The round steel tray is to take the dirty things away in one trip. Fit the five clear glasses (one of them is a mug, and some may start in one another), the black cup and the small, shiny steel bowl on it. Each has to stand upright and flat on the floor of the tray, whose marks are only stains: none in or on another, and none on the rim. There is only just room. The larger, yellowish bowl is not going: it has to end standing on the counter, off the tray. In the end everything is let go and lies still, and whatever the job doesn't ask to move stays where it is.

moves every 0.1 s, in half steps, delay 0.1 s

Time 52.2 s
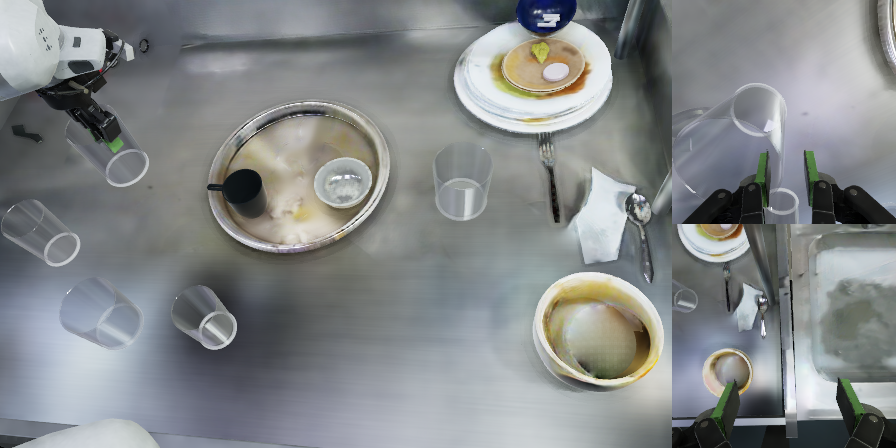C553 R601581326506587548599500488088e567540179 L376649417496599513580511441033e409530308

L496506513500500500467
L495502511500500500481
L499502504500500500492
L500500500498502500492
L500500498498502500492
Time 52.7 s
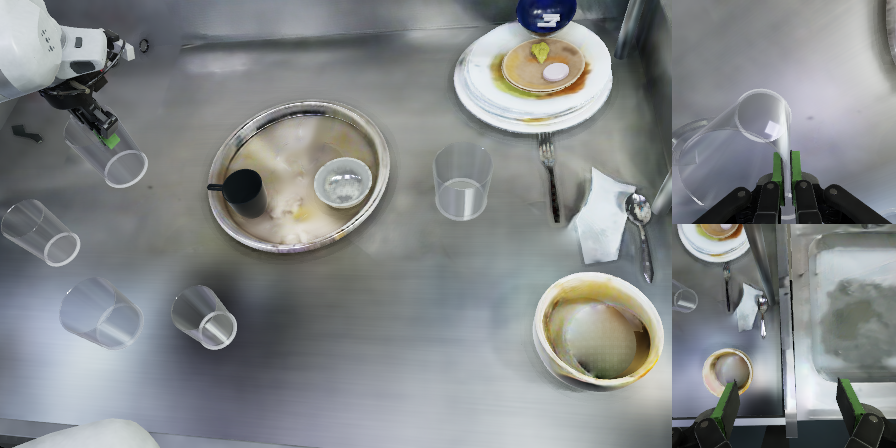C553 R601581326506587548599500488088e567540179 L375650419496599514580511441009e409531309

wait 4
L501482496
L503464494
L533442494
L564420496
L617414500
L659412500
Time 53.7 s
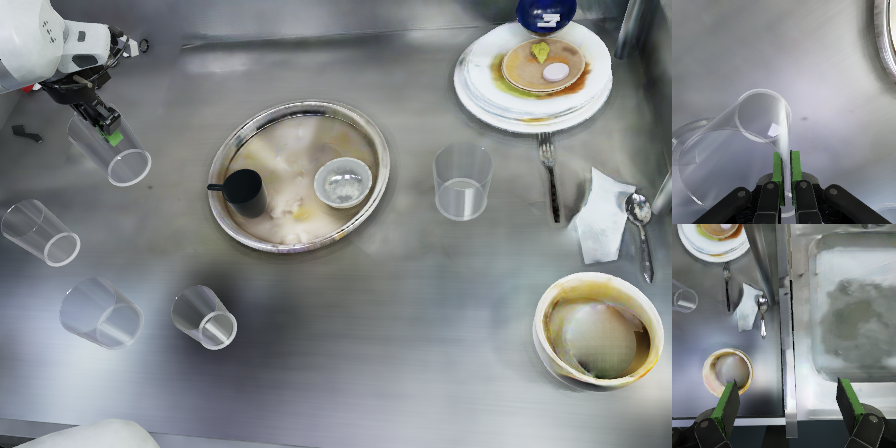C553 R601581326506587548599500488088e567540179 L381647420497599512579509439009e411530309

L689428499
L699446493
L696460488
L688466485504496501492
L680466486504494501492
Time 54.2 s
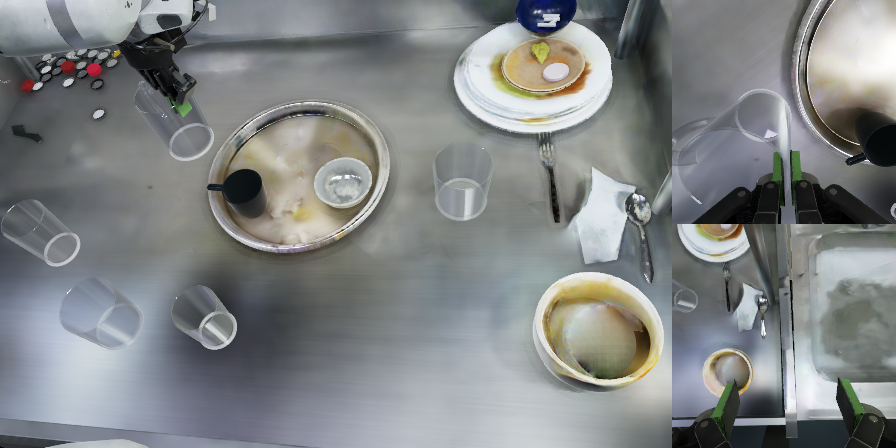C553 R601581326506587548599500488088e567540179 L419642424497599512578510439009e421528307

L676464488504494501492
L660464490
L644464494
L607464501
L577468506
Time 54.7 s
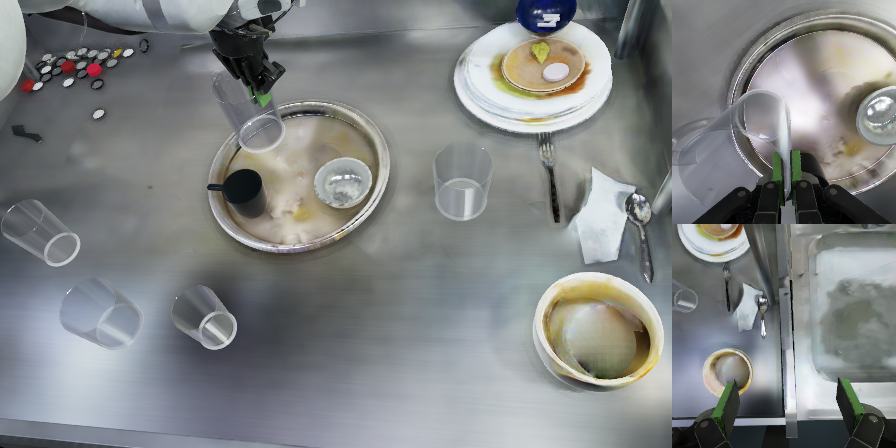C553 R601581326506587548599500488088e567540179 L451640422497599512579510439009e429528307

L539472507
L515476508
L503476506
L500476504
L500474504
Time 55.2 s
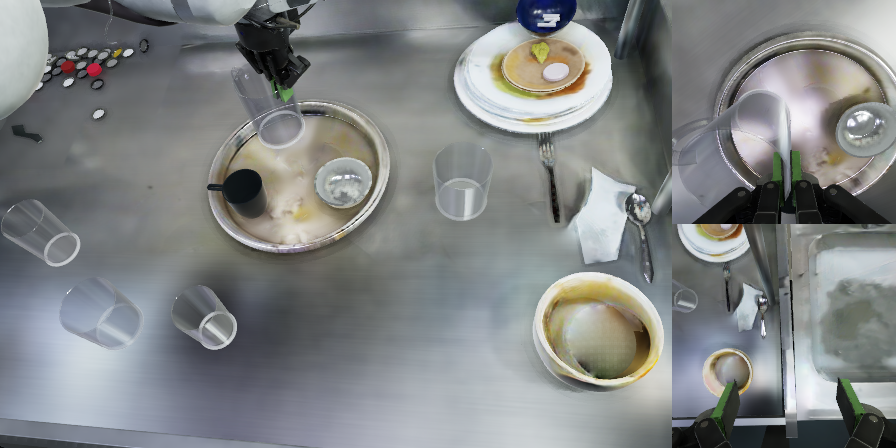C553 R601581326506587548599500488088e567540179 L456640423497599512579510439009e431528308

L500474502
L500476502
L502480498
L501486494
L501490492
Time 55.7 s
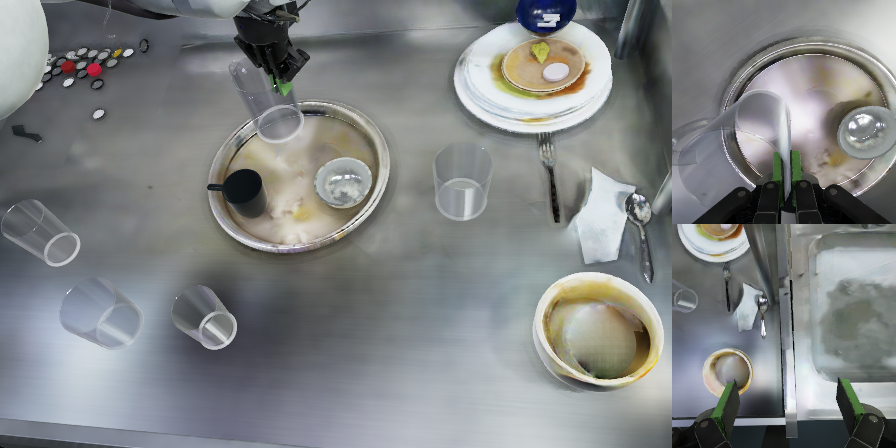C553 R601581326506587548599500488088e567540179 L456638424497599514580511441009e432528308

L499494492
L499498492
L497502492
L497504492
L499504492
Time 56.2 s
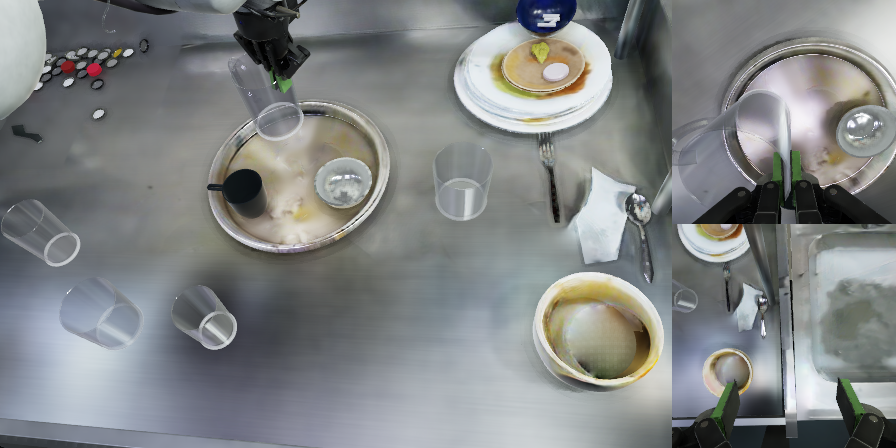C553 R601581326506587548599500488088e567540179 L456637424496599514580511441009e432528307

L499502494
hold
hold
hold
hold
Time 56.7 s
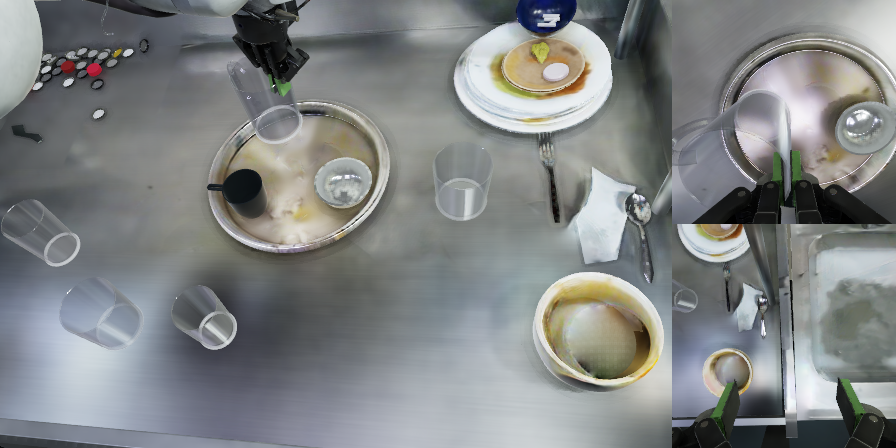C553 R601581326506587548599500488088e567540179 L456637423496599513580511441009e432527307

L502502504
L502502504
L502502504
hold
hold
hold
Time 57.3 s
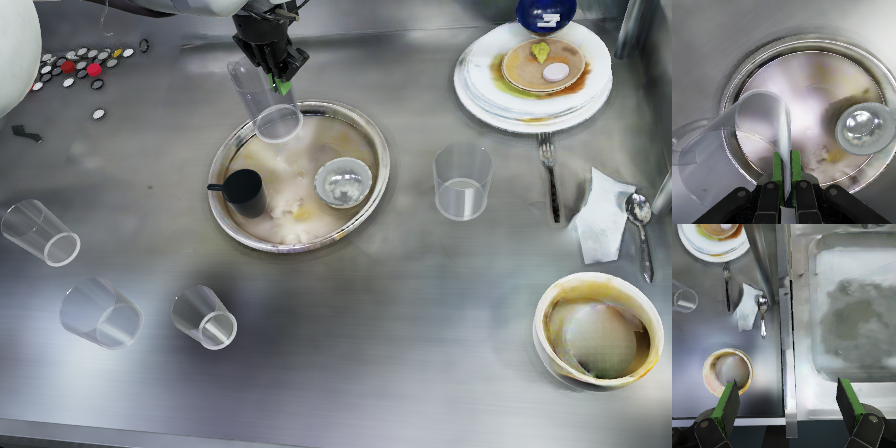C553 R601581326506587548599500488088e567540179 L456637423496599514580511441009e432527307

hold
L502508502
L504516503
L507528505
L507540507
L507548511
L504554514
L502550514
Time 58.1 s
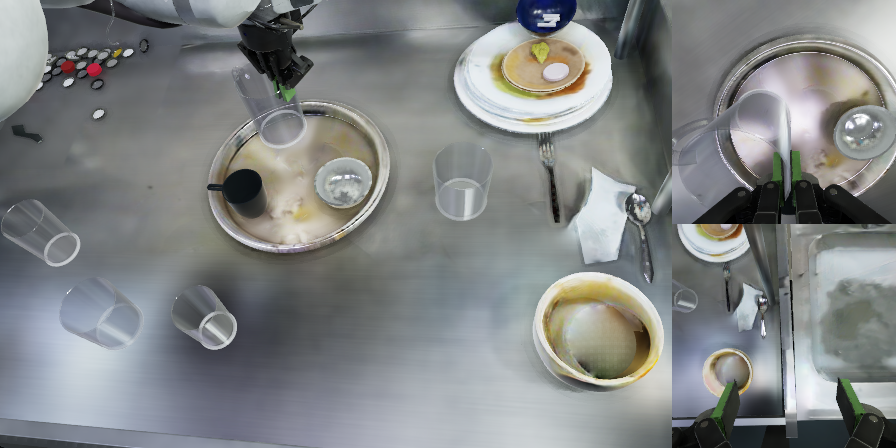C553 R601581326506587548599500488088e567540179 L457642423497599514580511441009e432528308

L500542514
L499528512
L499516512
L499508510
L499506510
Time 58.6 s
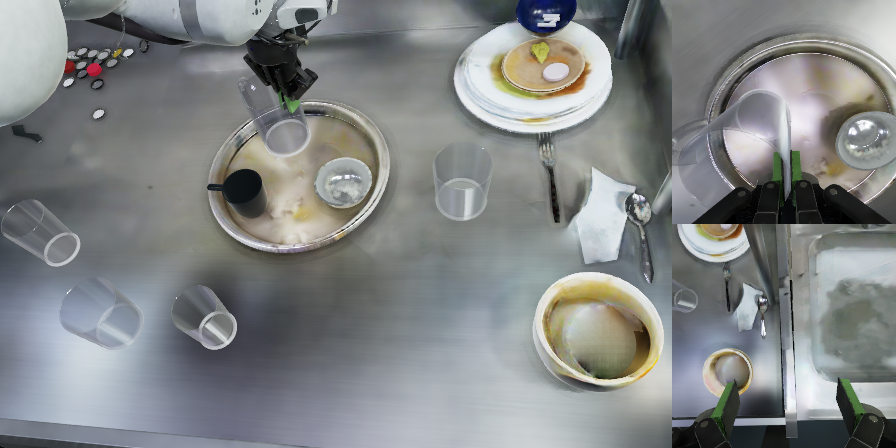C553 R601581326506587548599500488088e567540179 L457646423497599513580511441009e432530310

L497506510
L497506510
L499506510
L501506510
L501504510500500500514
L501502510500500500513
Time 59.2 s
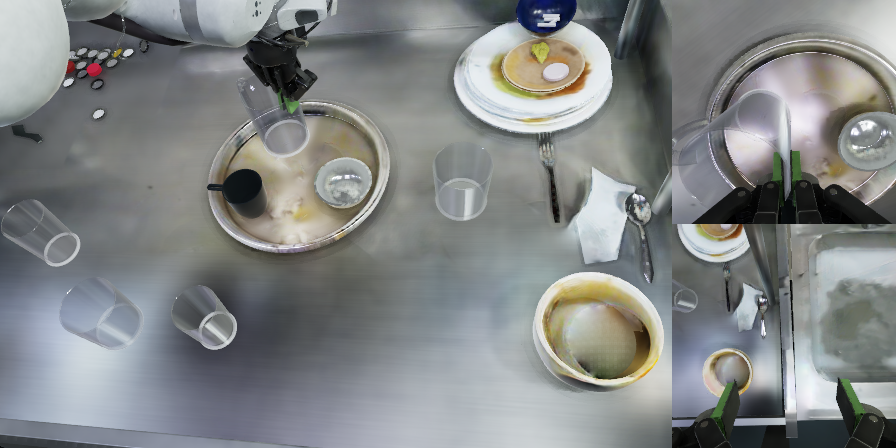C553 R601581326506587548599500488088e567540179 L457647423496599514580511441009e433531311

L501500508500500500513
L500502502498500500505
L497510494
L497512490
L495512491
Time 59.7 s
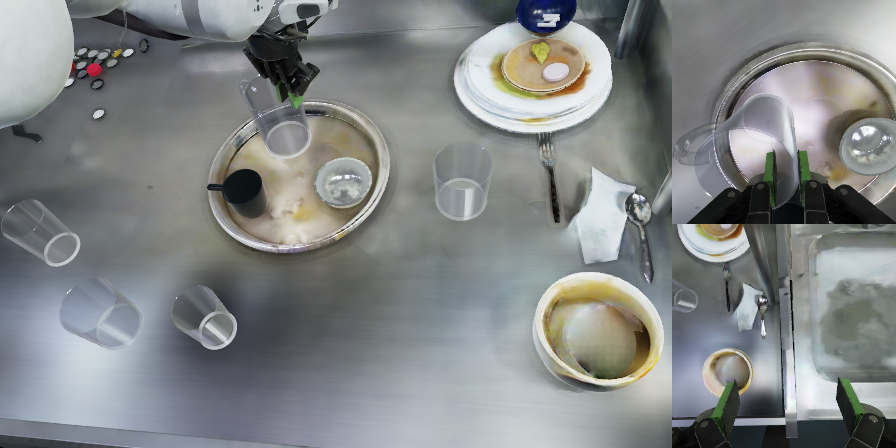C553 R601581326506587548599500488088e567540179 L457646425496599515580512441022e433531311

L495510493
L497506494
hold
hold
L502482498
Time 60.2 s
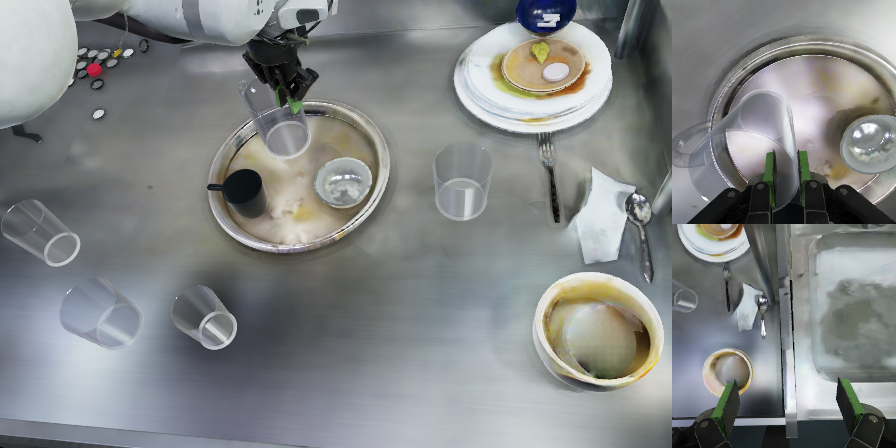C553 R601581326506587548599500488088e567540179 L457647424496599513580511441022e433531311

L501466496
L499442492
L494420487
L459408465
L425406447502498498500
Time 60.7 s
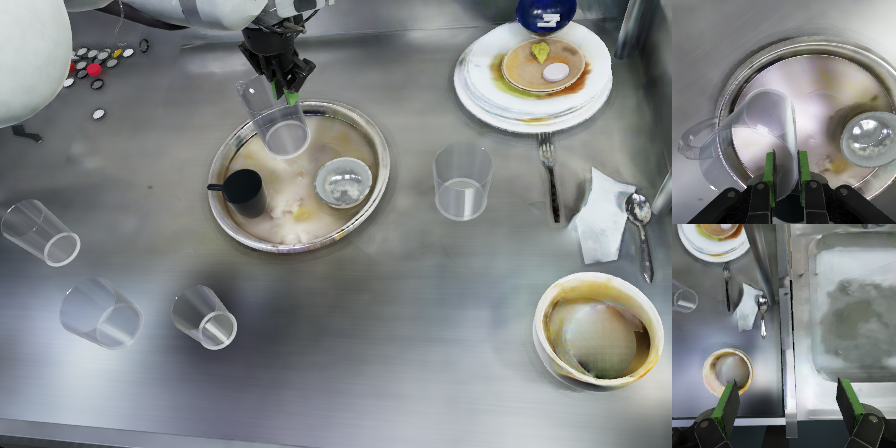C553 R601581326506587548599500488088e567540179 L455640425494599513580512441022e431529308

L375428423501496496513
L344454400499494494513
L329482386499492492513
L330500384499492492500
L337512387503492492500
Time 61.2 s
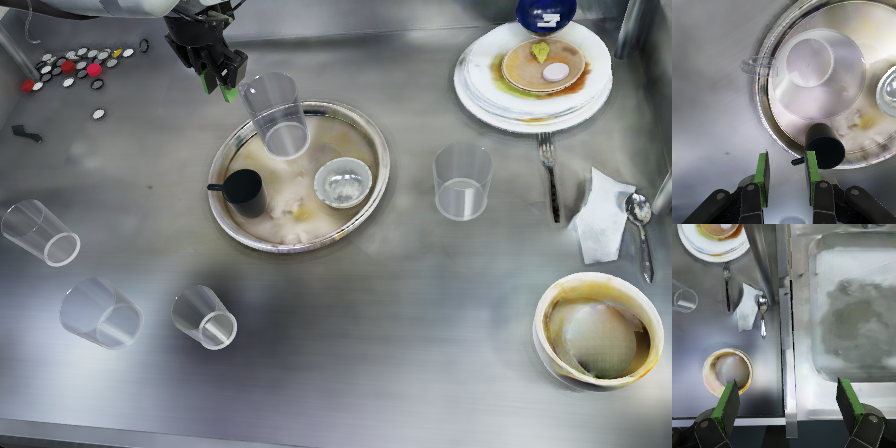C553 R601581326506587548599500488088e567540179 L425631415492599511584513447035e425522298

L344520393505490489500
L346526396505490489500
L346528400505490491500
L347530404507490491500
L349532408507490493500
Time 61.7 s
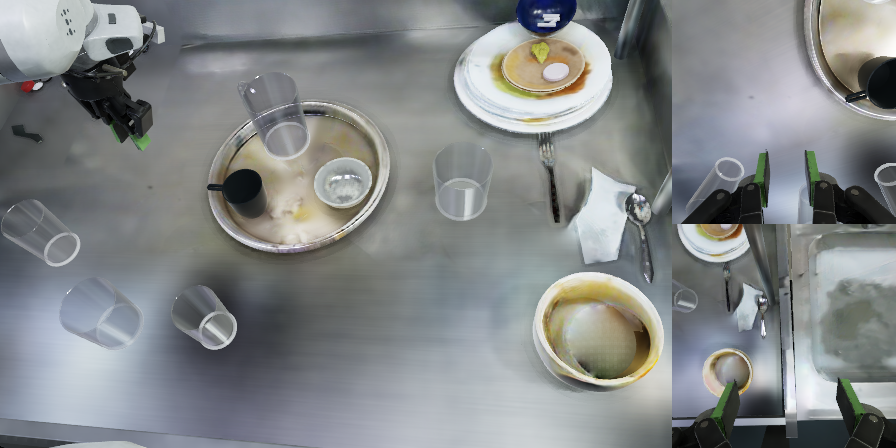C553 R601581326506587548599500488088e567540179 L391637399493599510588511455035e418518290

L352534410507490493500
L352536412507490493500
L367534422507492493500
L379536432507494493500
L411534453507496495500
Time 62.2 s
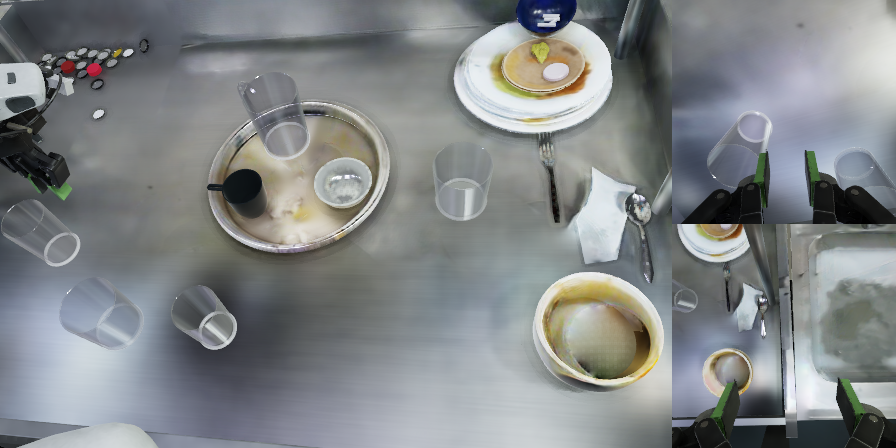C553 R601581326506587548599500488088e567540179 L360643383494599509592510462035e412518288

L437530467507498495500
L472522483508500497500
L493512495508502497500
L504506500506502497500
L506504501506502497500
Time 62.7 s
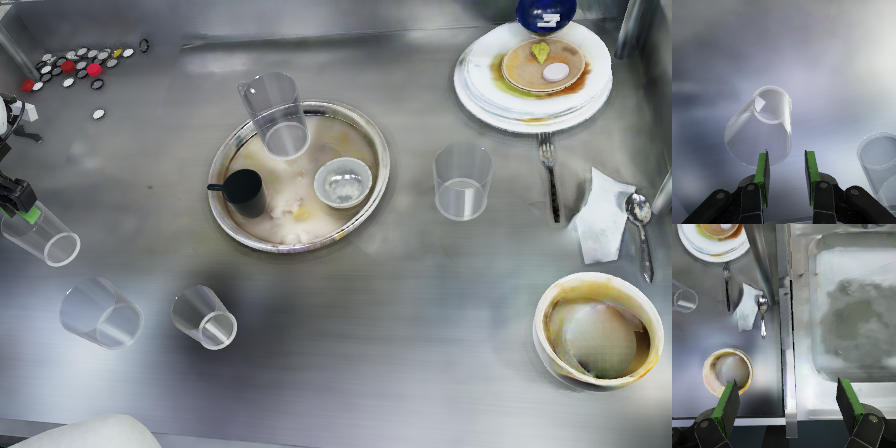C553 R601581326506587548599500488088e567540179 L351647379494599509593509464035e409519289

L506504501506502497500
L506504501506502497500
L506504499506502497500
L506504497
L505504495
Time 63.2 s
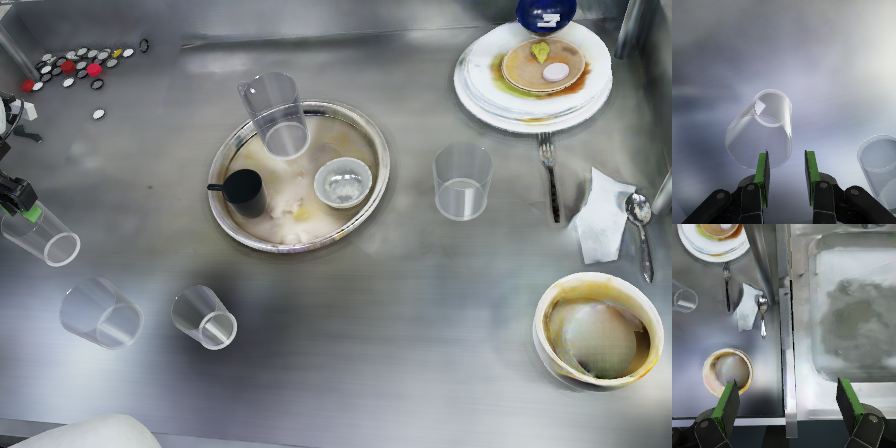C553 R601581326506587548599500488088e567540179 L351647380495599512593509463035e409519289

L503502494
L501498496
L502496498
L502496498
L502496498
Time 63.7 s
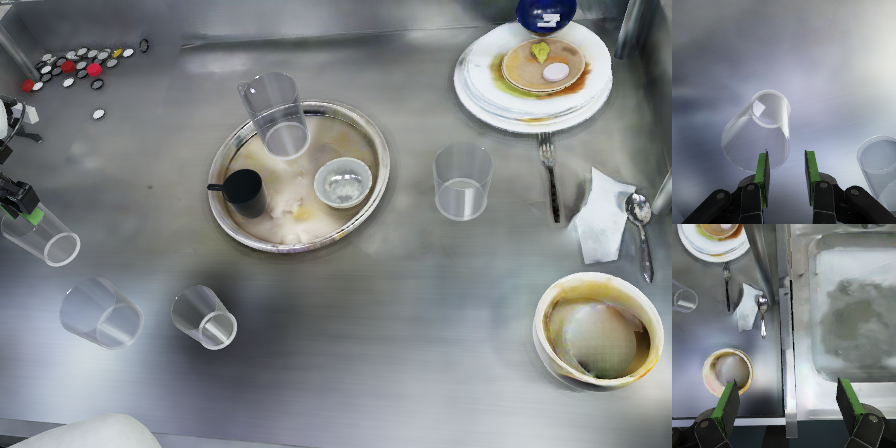C553 R601581326506587548599500488088e567540179 L352648379495599512592509463035e409519289

L502496498
L502496498
L502496498
L502496498
L502496498
L502496498
L502496498
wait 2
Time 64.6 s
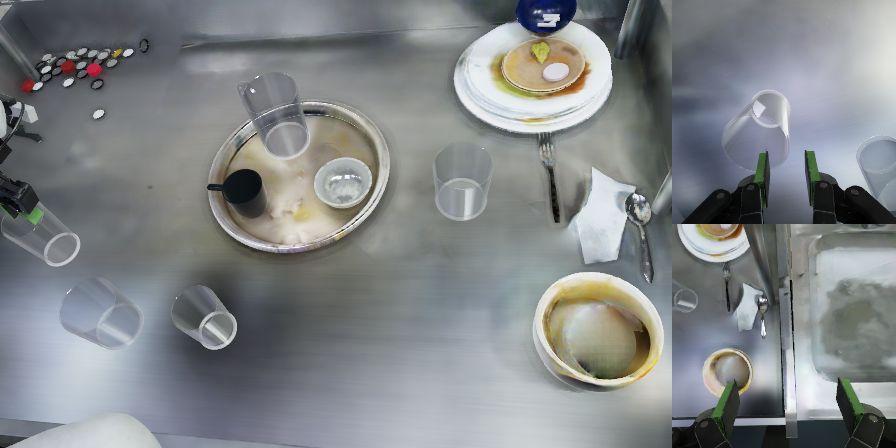C553 R601581326506587548599500488088e567540179 L352647379495599512593509463035e409519289

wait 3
L498510500
L496518502
L494534503
L491548507
L489560511
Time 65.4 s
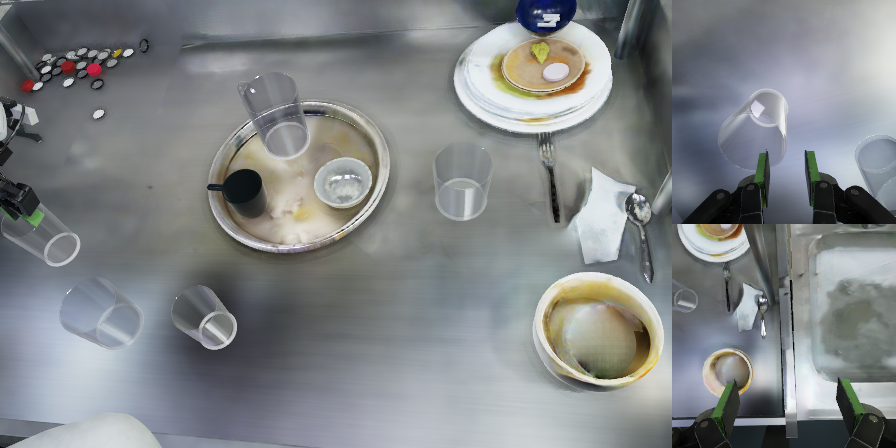C553 R601581326506587548599500488088e567540179 L352648378496599513592509463035e409519289

L488568516
L488564516
L490558517
L490540515
L490526515
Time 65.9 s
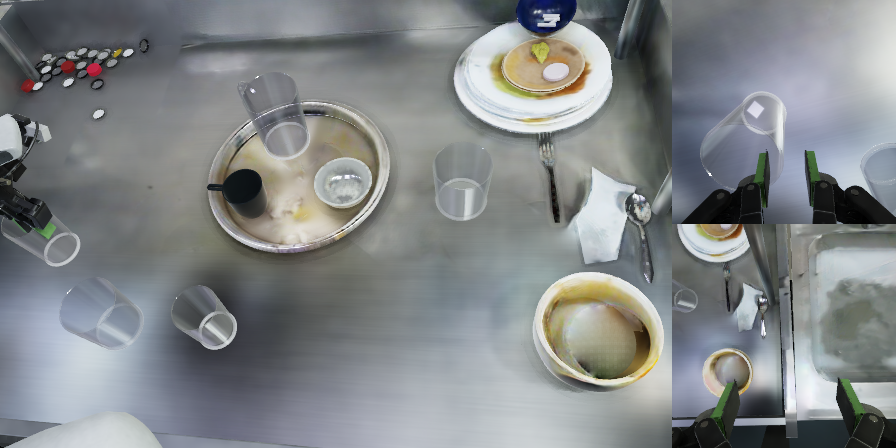C553 R601581326506587548599500488088e567540179 L352657378496599512593509463035e407521293

L488516516
L488514516
L488512516
L490512515
L492512515500500500465
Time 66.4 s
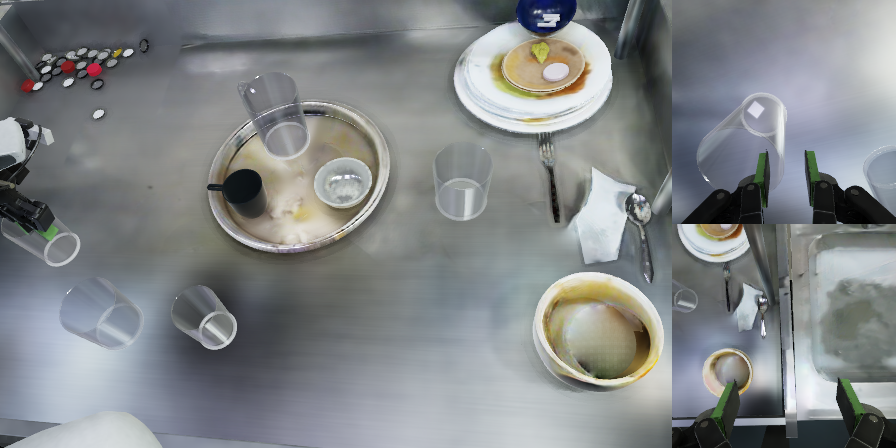C553 R601581326506587548599500488088e567540179 L352658379495599512593509463035e407522295

L493510511500500500465
L497506506500500500466
L498500500500500500480
L500496498500500500493
L502496498500500500493
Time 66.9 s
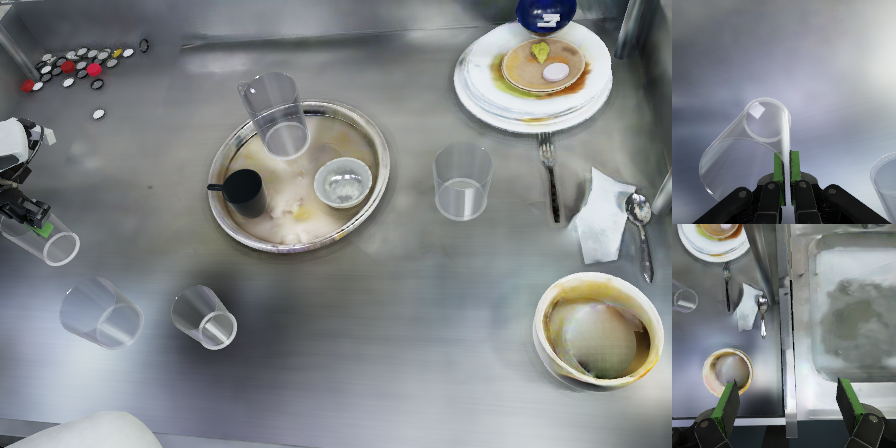C553 R601581326506587548599500488088e567540179 L351660381495599512593509463007e406523296

L502496498500500500493
L502496498
L502496498
L502496498
L502496498
L503480496
L503462496
L525438509
L547414520
L591412549
L626420571
L652442584
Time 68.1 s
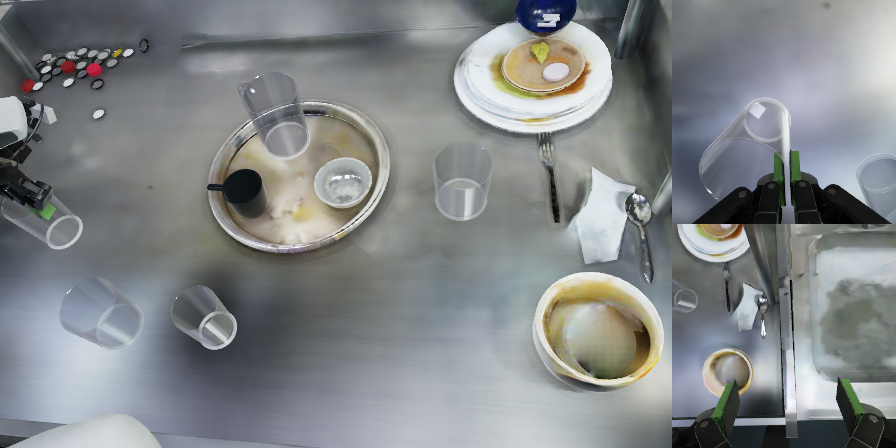C553 R601581326506587548599500488088e567540179 L360650387497599514592508462007e410521294

L660462587
L661476577495498505493
L658482567495496505493
L656486557495496507493
L656490553497496506493
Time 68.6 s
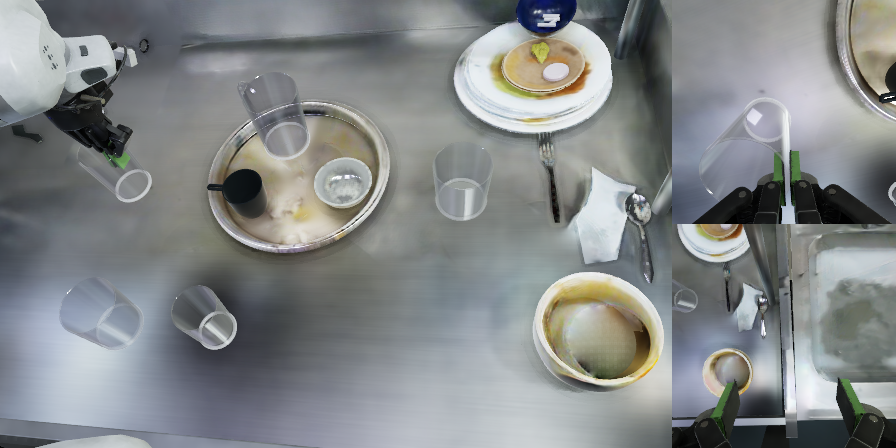C553 R601581326506587548599500488088e567540179 L394644403498599514592507461007e418520295

L657494547497496506493
L661496544497496506493
L644498537497496506493
L629498532497496508493
L592498525497496508493
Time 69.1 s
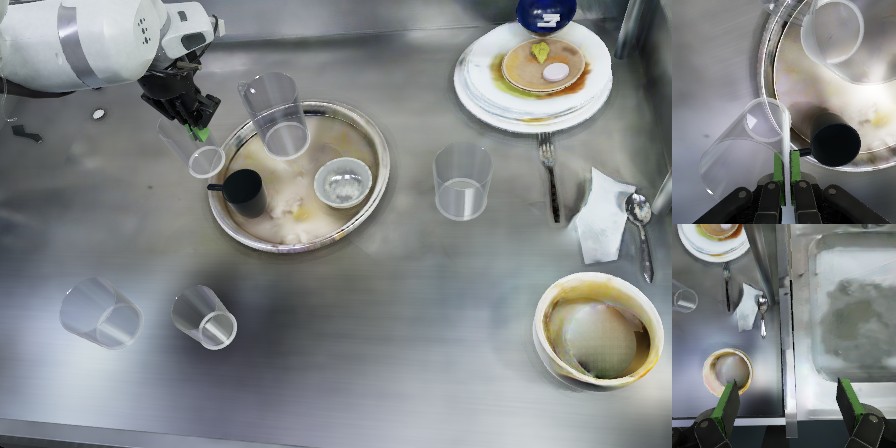C553 R601581326506587548599500488088e567540179 L427643409499599513592506461007e425521297

L563498520497494508493
L528498515497494508493
L505498511499494508493
L493498509499496508493
L491498507499496508493
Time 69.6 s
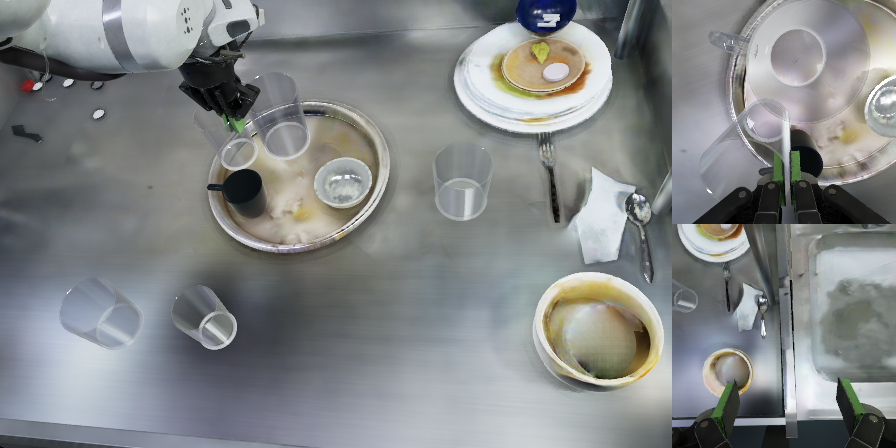C553 R601581326506587548599500488088e567540179 L436643411499599513592506461007e428522299

L491498507499496508493
L491498507499496508493
L493498507499496508493
L497500504499496506493
hold
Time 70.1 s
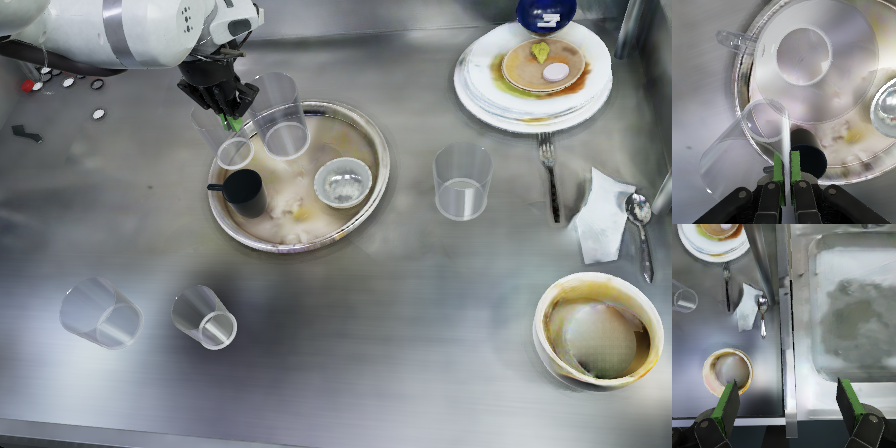C553 R601581326506587548599500488088e567540179 L435643412496599512592509463007e428522299

hold
hold
hold
hold
hold
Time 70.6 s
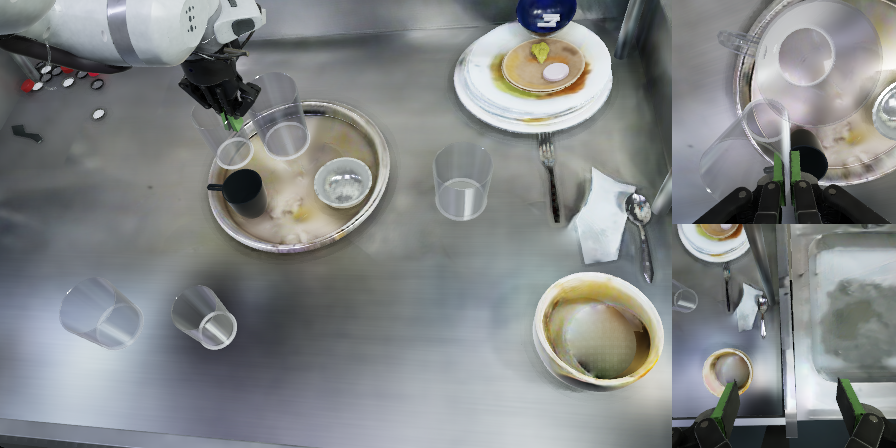C553 R601581326506587548599500488088e567540179 L435643412495599512593509463007e428523300

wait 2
L506506499
L512514499
L518528500
L522540501
L519548506
L513552510
L507546511
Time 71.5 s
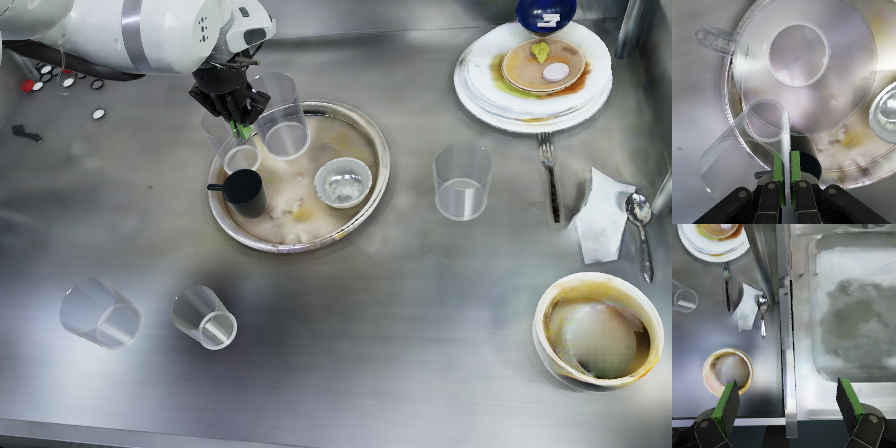C553 R601581326506587548599500488088e567540179 L438649411494599510593509463007e429524303

L503536512
L501522512
L501510512
L501502512
L501500510
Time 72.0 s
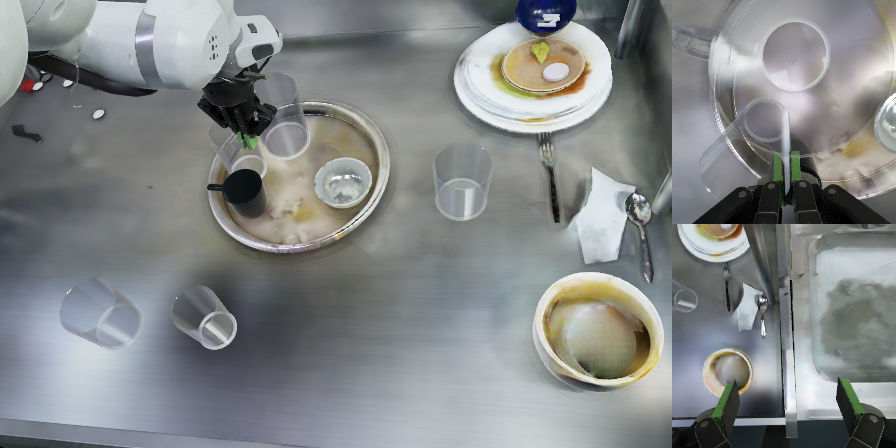C553 R601581326506587548599500488088e567540179 L438654412494599510593509463007e430526306

L501500508
L501502506
L498502502
L498504500
L498502498502500500514
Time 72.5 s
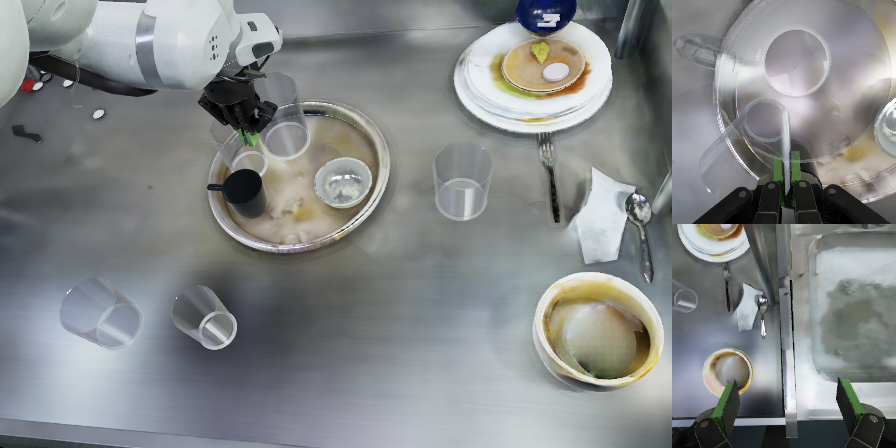C553 R601581326506587548599500488088e567540179 L438654413495599512593509463007e430527306

L500502498500500500514
L500500496500500498514
L499500494500500498506
L499500494
L499502494
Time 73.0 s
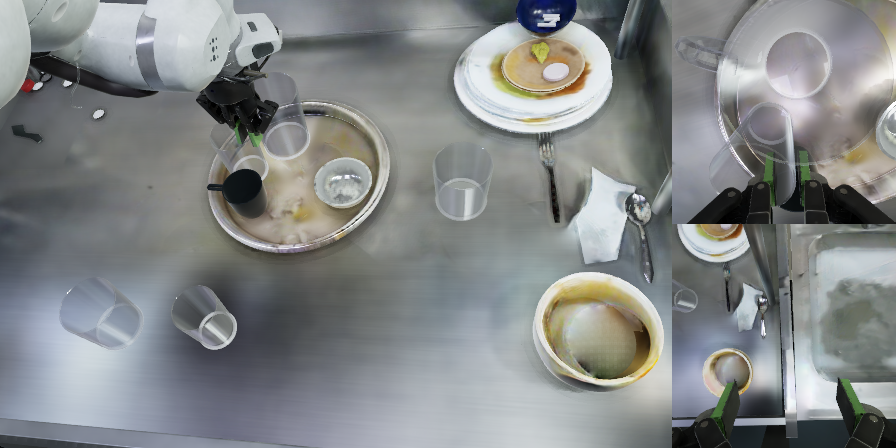C553 R601581326506587548599500488088e567540179 L438654414495599513593510463021e430527306

L499502494
L499502494
L499502494
L501500494
L503500496
L505484495
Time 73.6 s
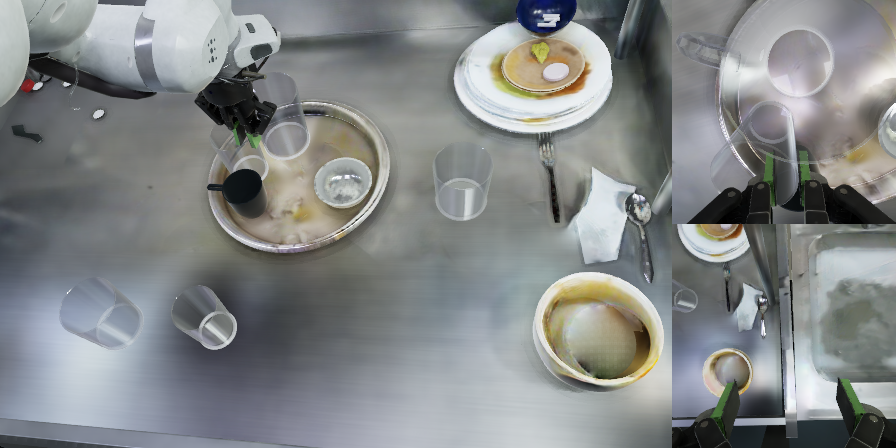C553 R601581326506587548599500488088e567540179 L438654413495599512593510464021e430526306

L505470493
L503446490
L502426484
L498416450492498501500
L494412422488494501500
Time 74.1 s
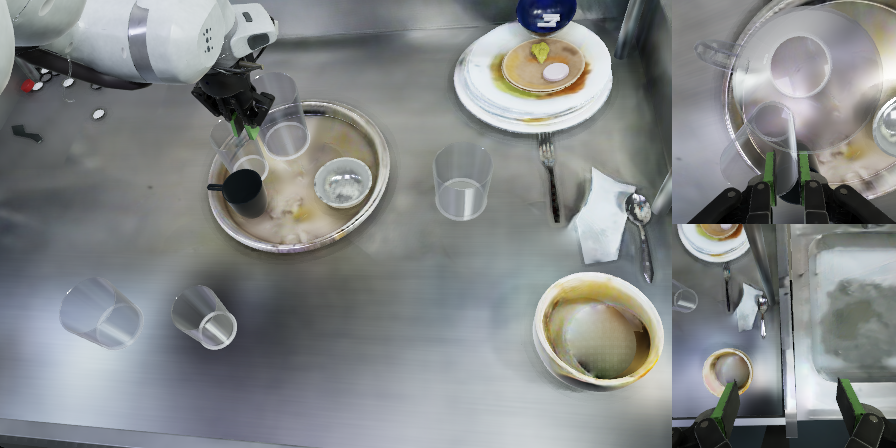C553 R601581326506587548599500488088e567540179 L438647413495599513593510464021e429524301

L490434374484490500514
L488458338484486500514
L486490310480480500514
L487512296478478501500
L487526296476476503500
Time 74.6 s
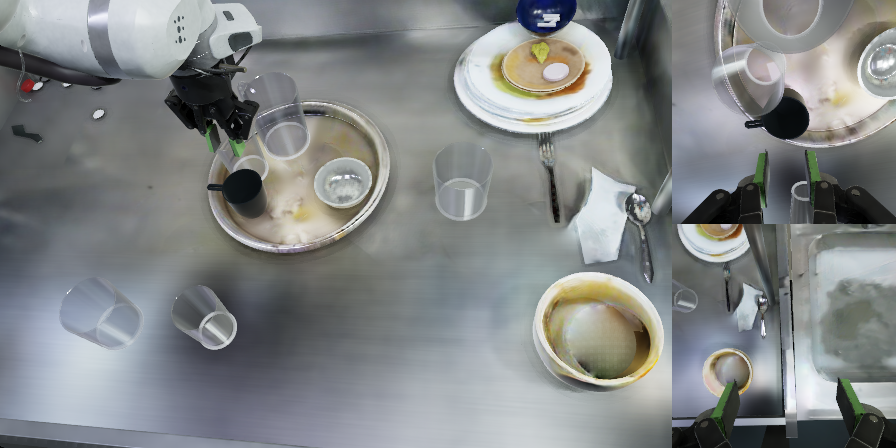C553 R601581326506587548599500488088e567540179 L435641388492600502595508470035e428516285

L487534302478476503500
L488538308478476503500
L489540314478476503500
L489536334482478502500
L492532352484480502500
